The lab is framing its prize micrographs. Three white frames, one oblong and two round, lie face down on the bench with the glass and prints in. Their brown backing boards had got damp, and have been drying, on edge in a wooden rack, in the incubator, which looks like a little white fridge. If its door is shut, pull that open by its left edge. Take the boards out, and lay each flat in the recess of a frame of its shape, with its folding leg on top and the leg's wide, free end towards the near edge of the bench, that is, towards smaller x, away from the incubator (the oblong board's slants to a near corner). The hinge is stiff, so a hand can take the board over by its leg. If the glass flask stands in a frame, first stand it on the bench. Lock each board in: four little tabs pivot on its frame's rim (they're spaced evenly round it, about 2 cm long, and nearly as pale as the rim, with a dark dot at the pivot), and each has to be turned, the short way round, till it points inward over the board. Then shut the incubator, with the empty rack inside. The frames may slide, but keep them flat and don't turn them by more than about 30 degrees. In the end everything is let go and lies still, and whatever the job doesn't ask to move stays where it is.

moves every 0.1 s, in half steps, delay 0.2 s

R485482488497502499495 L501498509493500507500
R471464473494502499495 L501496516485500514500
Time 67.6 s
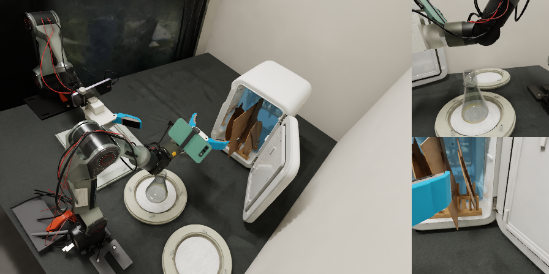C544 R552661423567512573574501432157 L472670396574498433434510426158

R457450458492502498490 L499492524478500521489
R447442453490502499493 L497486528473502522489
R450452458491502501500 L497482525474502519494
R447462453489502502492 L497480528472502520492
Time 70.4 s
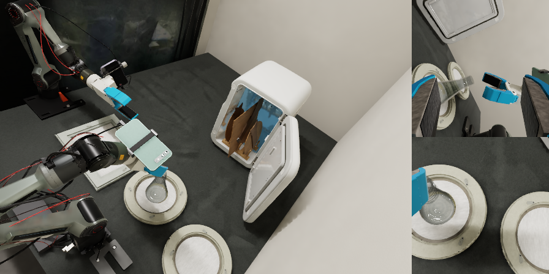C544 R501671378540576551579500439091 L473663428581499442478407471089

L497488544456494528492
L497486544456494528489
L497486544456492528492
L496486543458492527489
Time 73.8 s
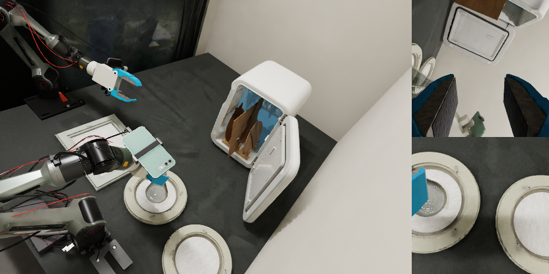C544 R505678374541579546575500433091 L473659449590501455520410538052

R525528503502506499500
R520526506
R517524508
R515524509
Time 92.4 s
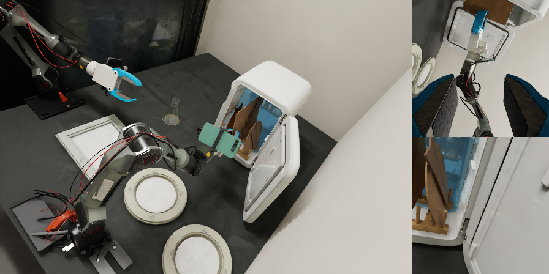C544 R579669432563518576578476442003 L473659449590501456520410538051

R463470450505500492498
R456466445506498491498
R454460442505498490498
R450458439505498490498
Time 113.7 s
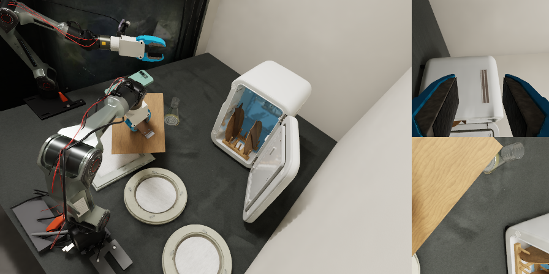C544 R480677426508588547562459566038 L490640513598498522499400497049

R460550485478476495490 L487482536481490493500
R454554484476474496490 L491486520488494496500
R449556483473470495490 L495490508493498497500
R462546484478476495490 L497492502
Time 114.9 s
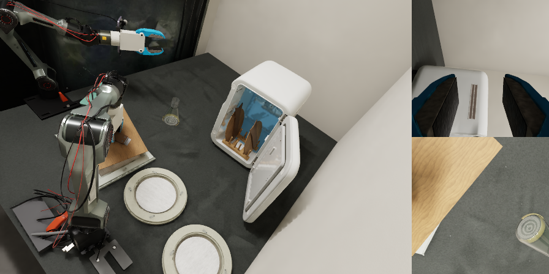C544 R457697423498598520525481595038 L488637520596498530495401511049

R487536480482488495490
R493530481485490495490
R494526480485492495490
R500520481488494496490
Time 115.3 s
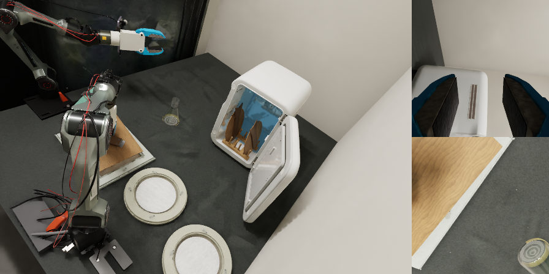C544 R452703422498599513516487598038 L488636521596498530494401511049

R502522480489496498490
R503524479489496498490
R503528479488498496490
R504526476488498496490
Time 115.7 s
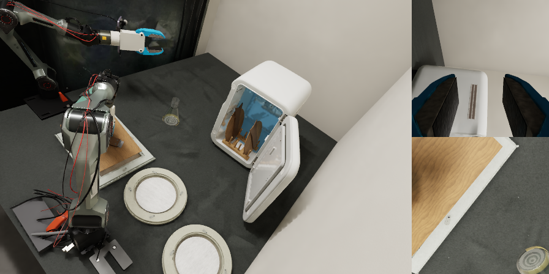C544 R451704422498599511514489598038 L488636521596498530494401511049

R505520478489498498490
R508516479491500496490
R507514481491500496490
R507514481492500495490
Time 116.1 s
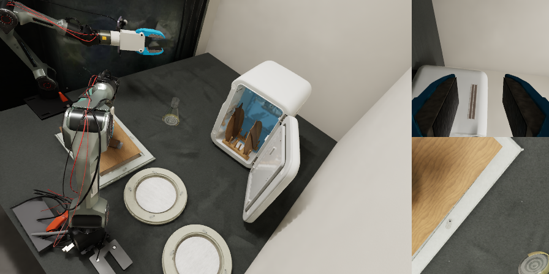C544 R450706421498600510512491599038 L488637521596498530494401511049

R507514481492500498490
R506510484493500497490
R505508485494500499490
R502506489
R503504493
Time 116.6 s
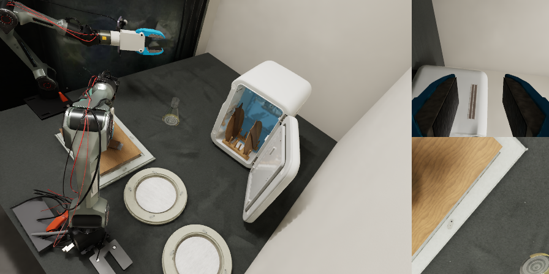C544 R451707420499600508511492599038 L488637521596498530494401511049

R501502497
hold
hold
R506502506
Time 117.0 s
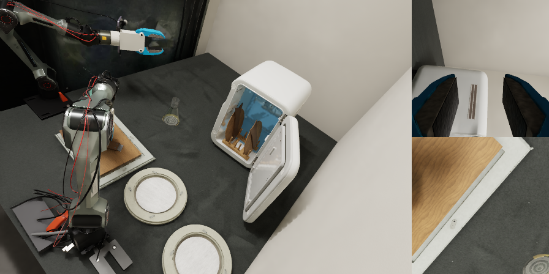C544 R451708419500600506511494599038 L488637521596498530494401511049

R512504511
R516504518
R519500526503500498490
R515496524
R509494518
R507494515
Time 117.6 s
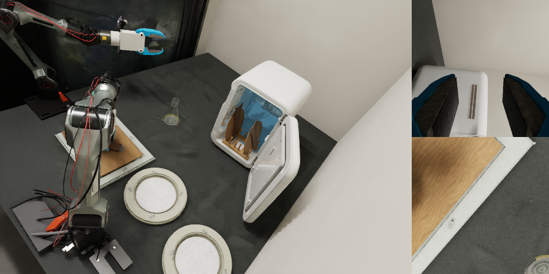C544 R452710420500600505512495599038 L488637521596498530494401511049

R505494516
R505494516
R503494512
R503500508
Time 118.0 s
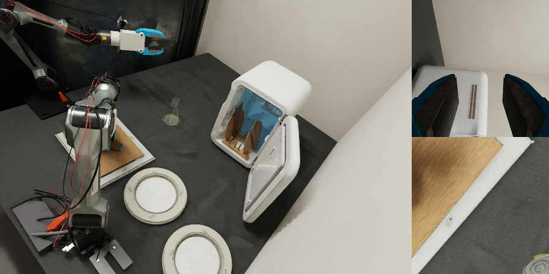C544 R453709421501600505512495599038 L488636521596498530494401511049

R500506504
R499510503
R499512503
R500514500
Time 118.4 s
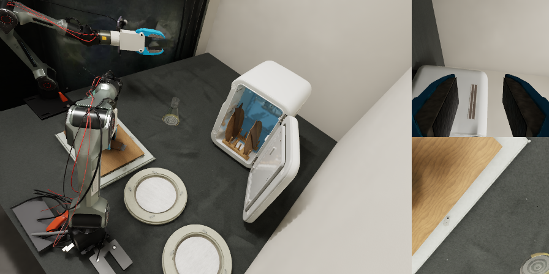C544 R453709422501600506511494599038 L488636521596498530494401511049

R501516497
R500516496
R500514496
R498510494
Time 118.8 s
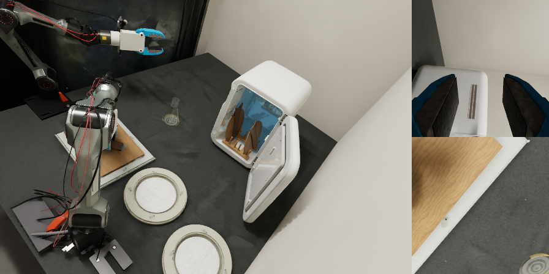C544 R454711422501600507511493599038 L488636521596498530494401511049

R499508491
R500508488
R500508486
R498510482
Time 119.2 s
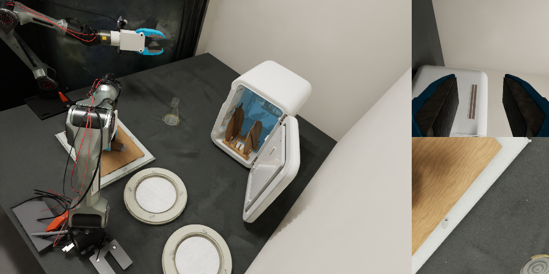C544 R454711422501600507511493599038 L488636521596498530494401511049

R499512479
R499514479496500500490
R498512482
R498512485494500502490
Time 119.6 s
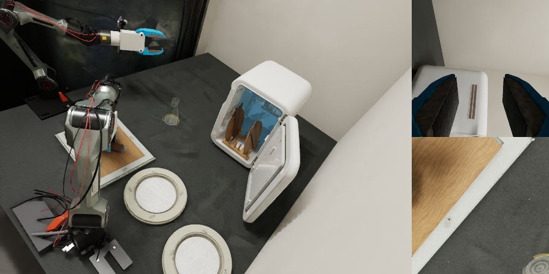C544 R454712421501600507511493599038 L488636521596498530494401511049

R498512485492500503490
R499514484491500501490
R499514487491500501490
R499512491492500503490
R498510494494500502490
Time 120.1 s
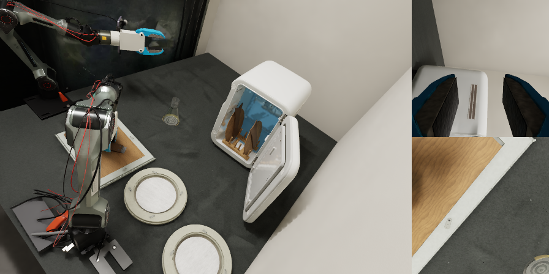C544 R454712421501600506511494599038 L488636521596498530494401511049

R498508494
R497508492
R497508492
R497508492
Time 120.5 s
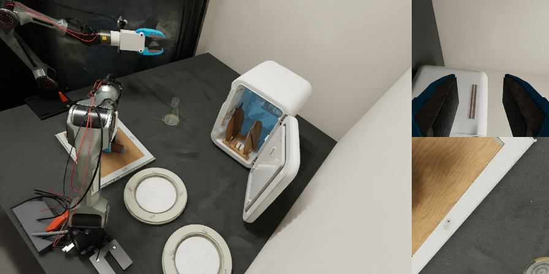C544 R454712421500600505511495599038 L488636521596498530494401511049

R497508492
R497508492
R497508492
R499508491
R499508491
R497508492
R497508492
R498506494
R498506494
R498506494
R498506494
R498506494
R498506494
R500506496
R500506496
R500504496
R500504496
R500504496
R500504496
R500504496
R500504496497500499514
R500502493497500499510
